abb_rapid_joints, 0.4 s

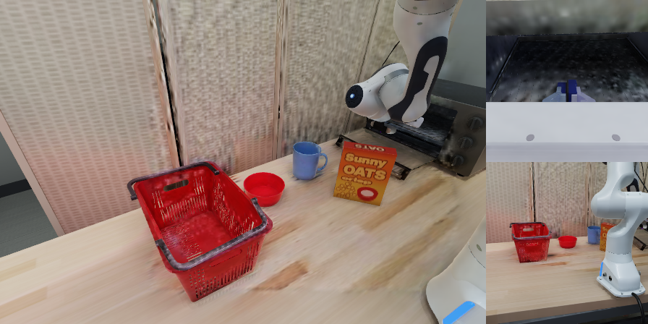R joints -15 36 -24 -115 -95 136 13, 441 -485 134, -11 -91 -40, -99 12 0, 0. Camera 6 478 502, 72 -45 -53, -54 -84 -2
MoveAbsJ [-14.8,35.6,-24.1,-114.9,-94.9,135.8,13.1], vmax, fine, tool0;
g_MoveTo 0.0;

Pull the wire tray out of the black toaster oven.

MoveAbsJ [-8.2,29.4,-20.6,-124.8,-89.7,129.2,15.0], vmax, fine, tool0;
